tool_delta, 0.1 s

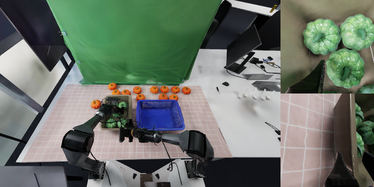R -83 767 291, -52 74 43, -4 -52 85, 41. L -166 774 444, 8 88 47, 99 -3 -10, 88. Camera 852, 2 78 62, 100 -3 0

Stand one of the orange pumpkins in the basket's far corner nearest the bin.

R502501500500500499501 L532489492503500497507
